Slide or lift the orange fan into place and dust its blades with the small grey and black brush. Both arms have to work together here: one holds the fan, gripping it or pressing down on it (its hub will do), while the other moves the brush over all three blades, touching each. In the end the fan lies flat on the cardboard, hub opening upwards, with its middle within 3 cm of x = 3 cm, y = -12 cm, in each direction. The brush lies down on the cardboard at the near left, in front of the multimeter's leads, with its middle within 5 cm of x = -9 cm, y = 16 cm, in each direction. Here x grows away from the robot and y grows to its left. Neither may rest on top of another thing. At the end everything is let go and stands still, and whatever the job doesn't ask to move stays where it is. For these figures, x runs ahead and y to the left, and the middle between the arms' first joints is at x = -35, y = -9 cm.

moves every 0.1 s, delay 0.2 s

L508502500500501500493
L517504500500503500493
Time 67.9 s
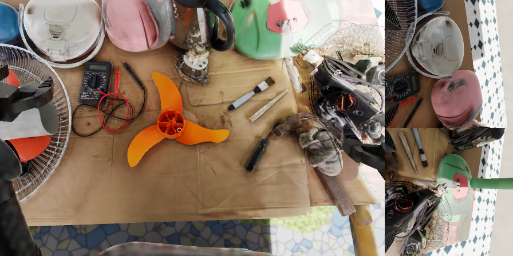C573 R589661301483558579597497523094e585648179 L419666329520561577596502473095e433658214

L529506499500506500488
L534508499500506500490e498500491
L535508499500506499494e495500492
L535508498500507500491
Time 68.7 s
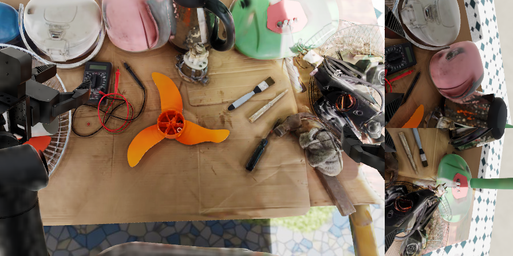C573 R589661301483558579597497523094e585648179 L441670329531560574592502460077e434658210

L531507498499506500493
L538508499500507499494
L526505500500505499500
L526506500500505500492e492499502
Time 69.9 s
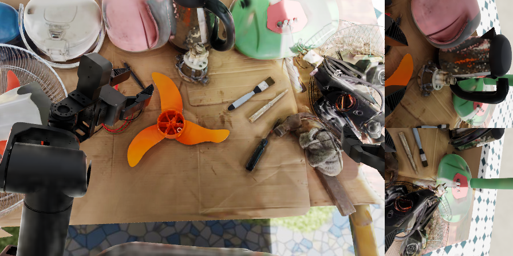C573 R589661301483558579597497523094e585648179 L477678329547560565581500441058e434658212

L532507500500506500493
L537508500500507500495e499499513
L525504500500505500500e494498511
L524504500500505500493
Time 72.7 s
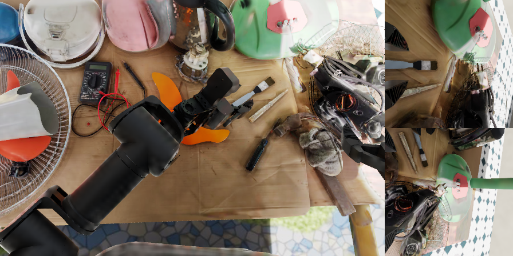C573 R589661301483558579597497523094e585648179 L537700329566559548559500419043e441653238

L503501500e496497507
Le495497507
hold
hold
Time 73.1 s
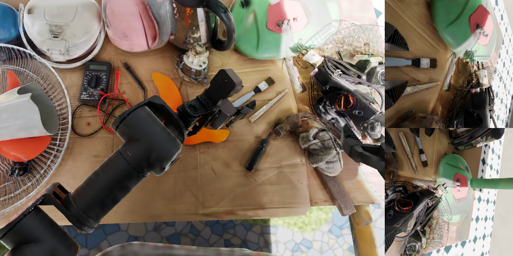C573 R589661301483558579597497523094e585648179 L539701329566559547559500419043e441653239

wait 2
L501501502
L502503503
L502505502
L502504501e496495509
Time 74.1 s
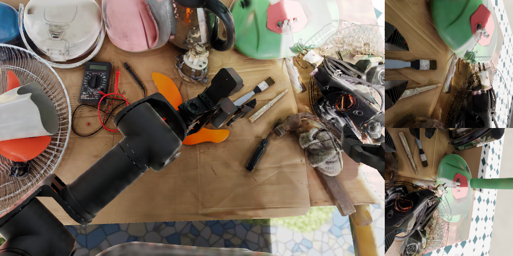C573 R589661301483558579597497523094e585648179 L540703330566559547559500419043e440651243

L502503502
L502504503e498495509
L502505503e497494511
L499504503
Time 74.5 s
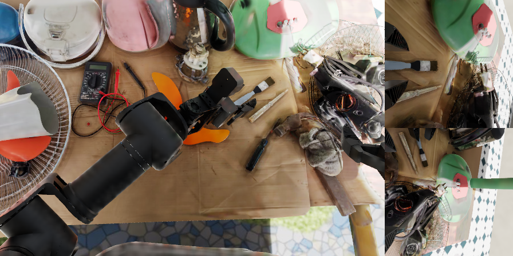C573 R589661301483558579597497523094e585648179 L540704331566559547559500419043e441651244

L499505501
L499506500
L500506500
L501506499e498497506
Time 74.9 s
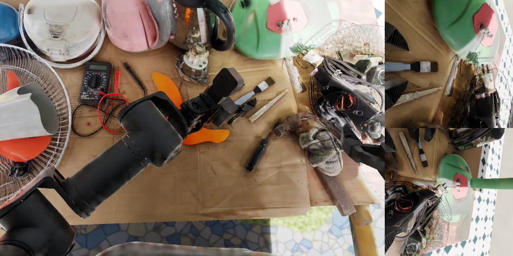C573 R589661301483558579597497523094e585648179 L540706332566559547559500419043e440649246

L500507499e497496506
L498507501
L499506500
L500507500
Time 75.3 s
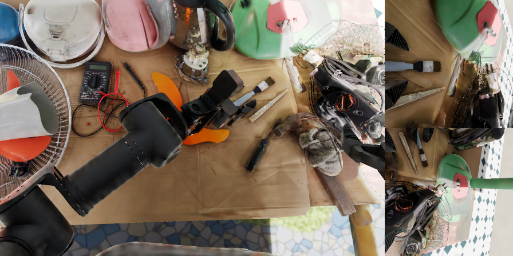C573 R589661301483558579597497523094e585648179 L541708332566558547558500419043e440649247

L500500500
L500500500500500500500
hold
hold
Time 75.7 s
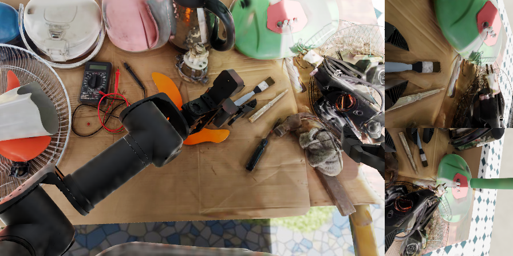C573 R589661301483558579597497523094e585648179 L541708332566558548558500419043e440648247

L500501499
L500500499
L500500499500500500460
L500500499500500500460
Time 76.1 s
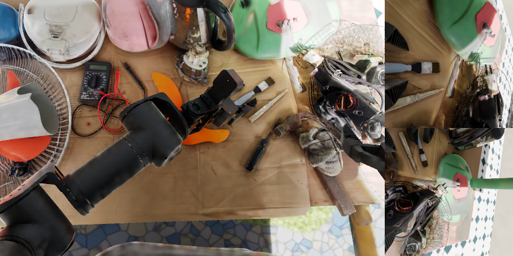C573 R589661301483558579597497523094e585648179 L541708333566558548558500419043e440648247

L499500499500500500466
L499501500500500500484
L499501500500500500484
L499501500500500500484
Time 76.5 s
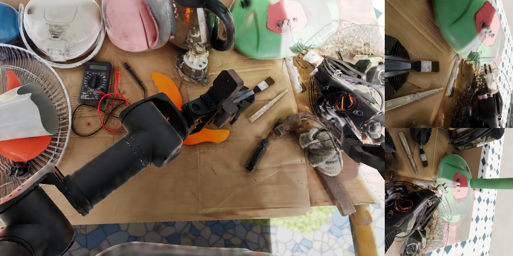C573 R589661301483558579597497523094e585648179 L541708332567557548558500419017e440648247

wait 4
L496495499
L493490498499500501490
R495502501500498500500 L488478498499501501490
R491503501500496500500 L485467498500502500490
R492504500499496500500e510495497 L490471502
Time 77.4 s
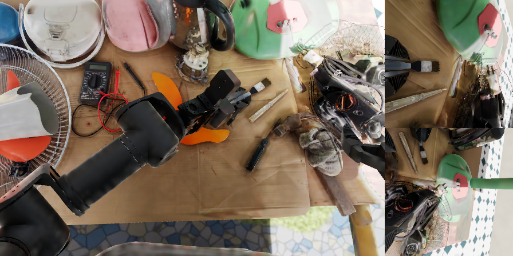C573 R589661301483558579597497524094e585648178 L538707331566559547558500419017e437648247

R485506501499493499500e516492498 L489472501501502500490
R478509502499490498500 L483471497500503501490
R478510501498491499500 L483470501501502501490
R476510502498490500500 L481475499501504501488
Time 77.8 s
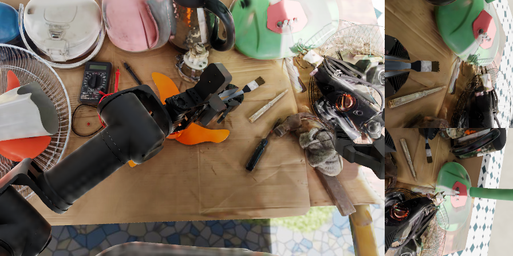C573 R584662302477558578595496532094e589646178 L531698329566561544556500417014e429646248

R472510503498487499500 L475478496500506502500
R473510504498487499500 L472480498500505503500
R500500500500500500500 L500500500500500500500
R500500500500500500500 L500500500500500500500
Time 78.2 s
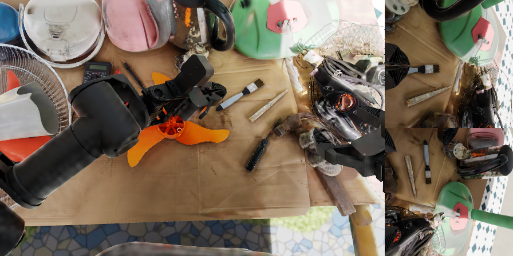C573 R573666303465561571588496547094e594644179 L521691327566564539551501414000e420643248

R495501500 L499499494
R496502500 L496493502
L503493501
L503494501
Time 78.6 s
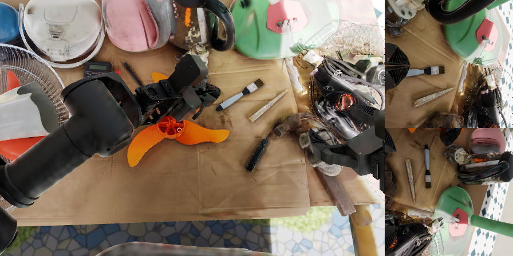C573 R572667303464561571587496548094e596644180 L519692327565566539550501414000e418642248

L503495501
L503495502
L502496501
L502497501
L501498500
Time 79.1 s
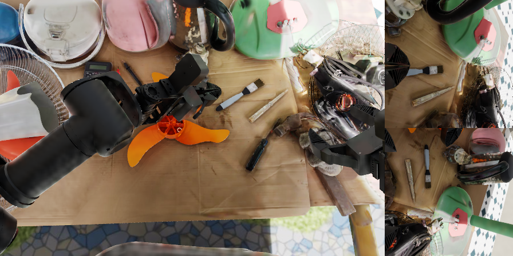C573 R572667303464561571587496549094e596644180 L519691327565565539550501414000e418641249

hold
hold
hold
hold
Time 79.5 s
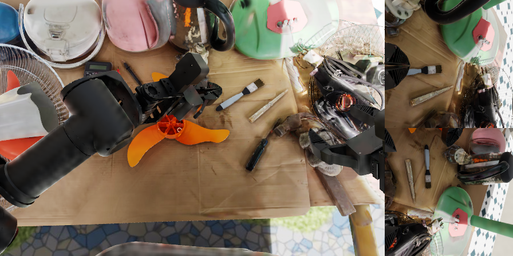C573 R572667303464561570587496549094e596644180 L520690327566565539550501413000e418642249

L504503501500499499540
L508506502501499499540
L515515502501498498534
L518521502501497497515
L513519498500498498505
L509517499499498499500
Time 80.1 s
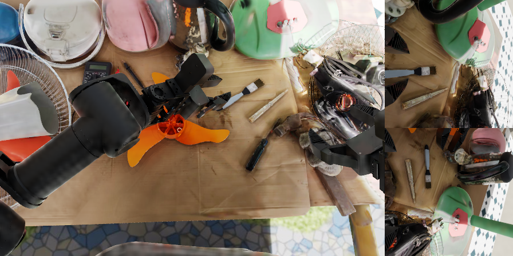C573 R572667303464561570587496549094e596644180 L524692329567561542552502415038e421643248

L509515500500498499500
L509514499
L507513498500499499500
L506510499
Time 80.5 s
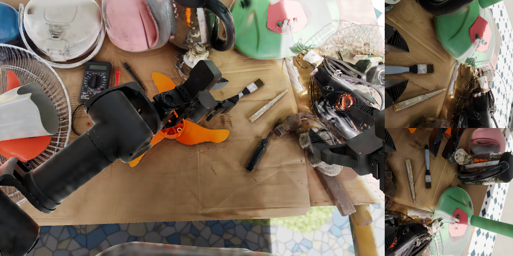C573 R572667303464561570587496549094e596644180 L529697330567559544555501416040e426646247

L503511497
L503508498
L503508499500499500500
L504508499
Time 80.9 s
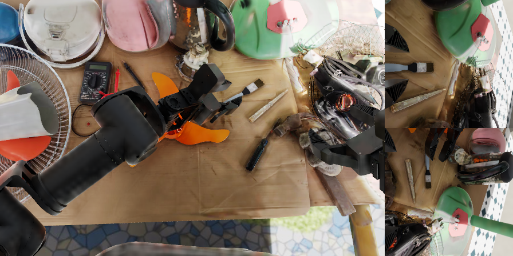C573 R572667303464561570587496549094e596644180 L531700330568558545555500417040e428647247

L504509498
L502507498
L501505497
L500504498
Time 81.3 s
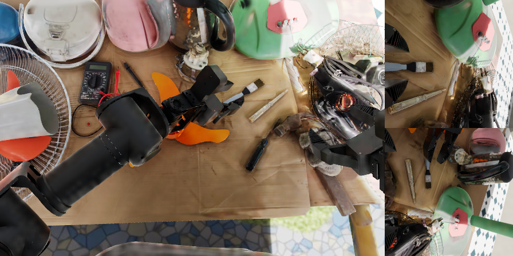C573 R572667303464561570587496549094e596644180 L532701331567558546556500417040e430647246

L500504498
L500504497
L500503497
L500502498
hold
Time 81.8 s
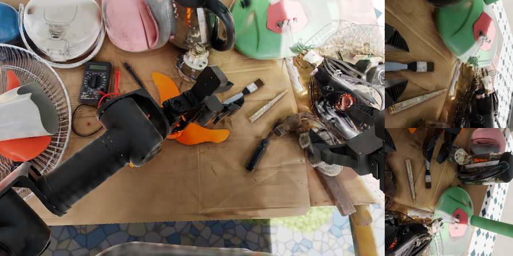C573 R572667303464561570587496549094e596644180 L532702331567558546556500417040e430647246

hold
L500504500
L500507500
L500509500
L500508500
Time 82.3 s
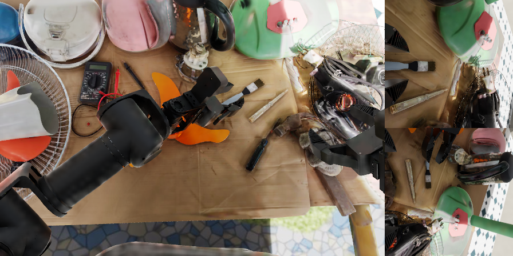C573 R572667303464561570587496549094e596644180 L532703330567558546556501417040e430648246

L500507500
L500507500
L500505500
L500504500
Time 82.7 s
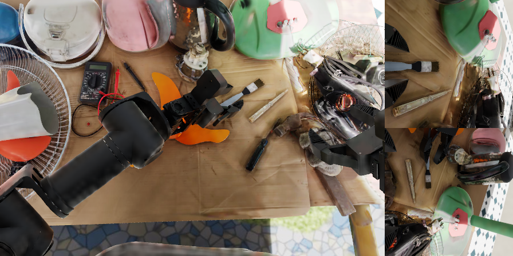C573 R572667303464561570587496549094e596644180 L532706331567558546556500417040e431648246

L501505500
L500505500
L500503500499500500460e498497504
L500501500499500500460e498497505
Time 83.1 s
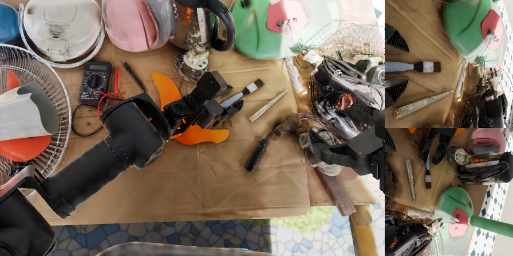C573 R572667303464561570587496549094e596644180 L532708331567558546556500417040e432648246

L498500502500500501470
L498501501500500500484
L498501501500500500484
L498501501500500500484
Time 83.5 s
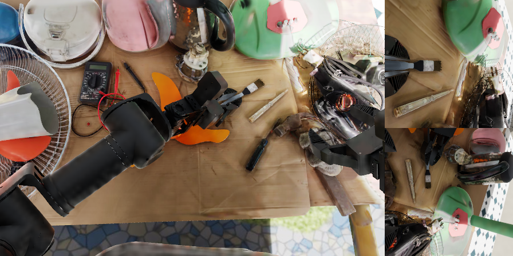C573 R572667303464561570587496549094e596644180 L533708330567558545556500417017e432648247

L498501501
hold
hold
hold
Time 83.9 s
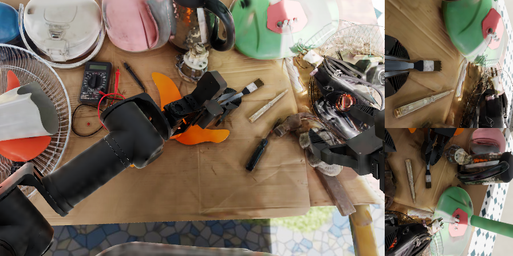C573 R572667303464561570587496549094e596644180 L533708331568558545556500417017e431647247

hold
L497495499
L493490498500501501490
R495501501500498500500 L488478498
R490503502500496500500 L486466499500502500490
R491503502500496500500 L492470501
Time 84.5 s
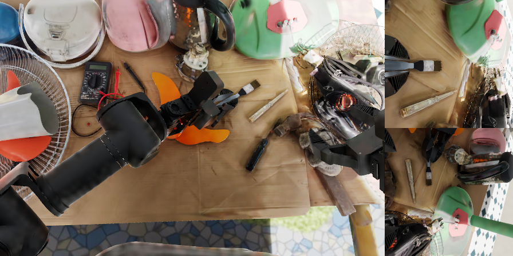C573 R572667303464561570587496549094e596644180 L530707329567560544555500417017e428647247

R485504503499493499500 L490471500501502500490
R477507504499489499500 L484471496500503501490
R477506504500490499500 L483470500501503501490
R477508503499490499500 L481474498501504502490
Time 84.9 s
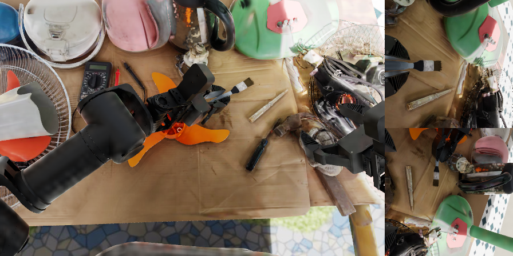C573 R566669303458562566582496557094e599643183 L523698328566562541553500415017e421644247

R474508504499488499500 L475477495500505503490
R474508505499488499500 L473478497500505503490
R474508505499488499500 L473480497500506503490e479487498
R473508505499488499500 L472481495500507504490e479486497
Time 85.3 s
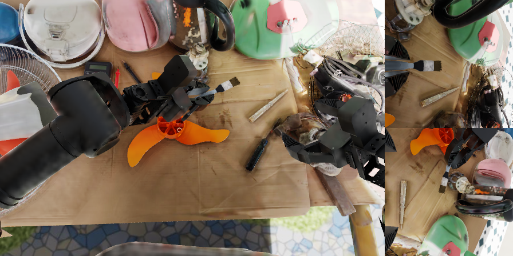C573 R556672304448564557572496569094e604641189 L512690326566566537548501412017e411638248

R473508505499488498500 L470482495500506504490
R484504504500493499500 L483486498501503502490
R484504504500493499500 L482488498500504502490
R477507504499490499500 L476488493499506503490
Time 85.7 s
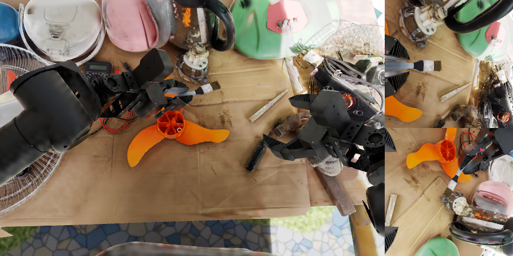C573 R546676305441565547560496580094e608641198 L500685323564571530541502409017e402632247

R473508505500488499500 L467487496500506504490
R484505504500493499500 L484490497501504502490
R484505503499493499500 L482493498501504502490
R478506504500489499500 L476494493499506503490
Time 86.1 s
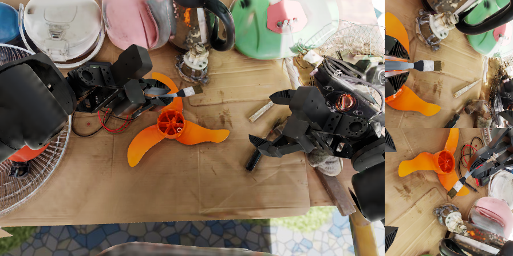C573 R537678306436566539549497587094e609641206 L489682321562574525535502406017e395625246

R474508505500487499500 L466494495500506505490
R485505504500493499500 L483494496501504502490
R484504505500493499500 L482495496500504502490e492494493
R477507505499490499500 L476495492499506503490
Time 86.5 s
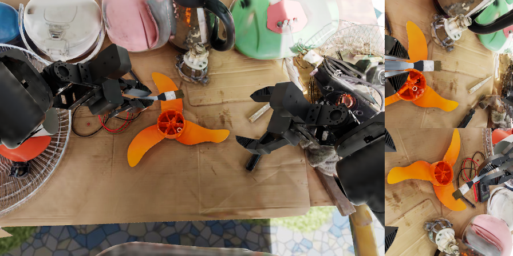C573 R529681307432567528536497593094e608641215 L478681319559578520529502404017e389619243

R472508505499488499500 L467495494499506504490
R483504504500493499500 L482496496500504502490
R482504504500493499500 L481497497500504503490
R476507504500491499500 L474496493499506503490
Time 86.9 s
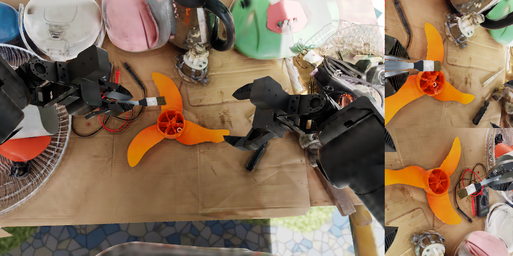C573 R521684308430569518523498597094e605641223 L467680316557581514522501402017e384615240

R471508505500489499500 L466496495500506504490
R483505504500493500500 L481497498500503503490
R480507505500495500500 L483497497500503502490
R472512505499494499500 L477496494500506503490
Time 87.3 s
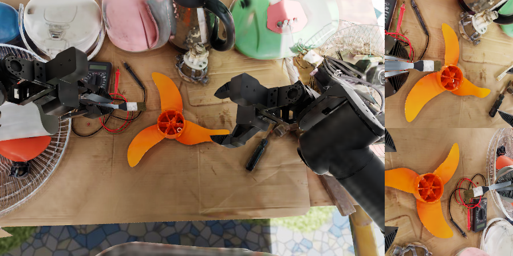C573 R512687308429570509511499599094e600642231 L456680313553584509516501401017e381609236

R467512504499493500500 L471497495499505504490
R473512506500495500500 L483497497499503502490
R478511505500497499500 L492498499501502501490
R481508504500497499500 L496498499
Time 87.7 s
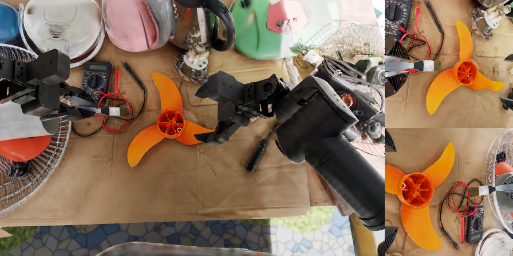C573 R503691309429570503504500600094e594643237 L447679311550586505510500401017e378606234

R484506503 L497499498500502500490
R487505503 L499499498
R490503503501499500500 L500499499
R492502503
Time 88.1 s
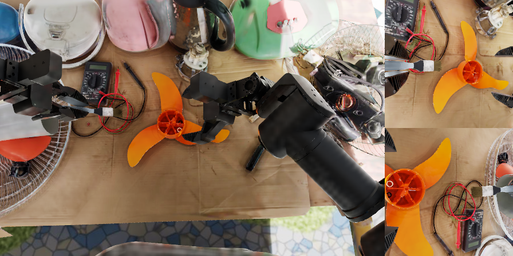C573 R495696310429571500500500600094e588645241 L443679311549587504509500400017e377604233

R493502503 L502499499
R493501502500499500500 L503499499
R493501502 L503499499
R493501503 L504499499
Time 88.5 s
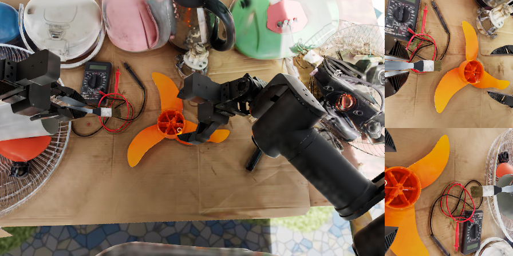C573 R492697311429571499499500600094e585645242 L442679311549587504509500400017e377604233

R493501502501499500500 L504499499
R495500502 L503499499
R497499502 L502499500
R498498502 L502500500
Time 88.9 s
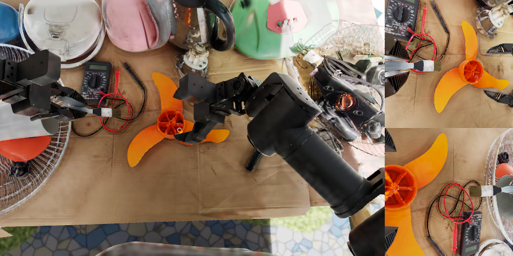C573 R490698311429571498498500600094e584645243 L443679311549587504508500400017e377604233

R498498502
R498498502
hold
hold
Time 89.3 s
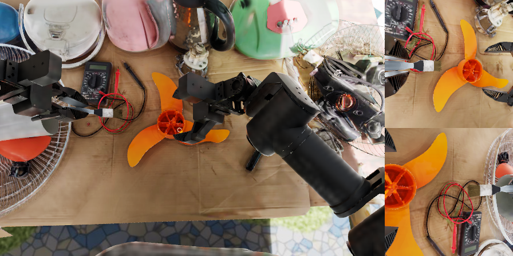C573 R490698311429571498498500600094e583645243 L443679310549587504508500400017e377604233

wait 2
R498504498
R495507497
R495509495
R496509495
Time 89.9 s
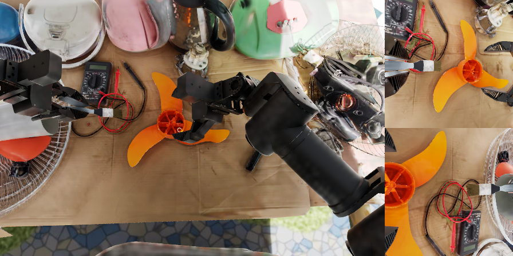C573 R489699312429571499498499600094e583645243 L443679310549587504508500400017e377604233

R498509496
R497508497
R498506497
R499506497
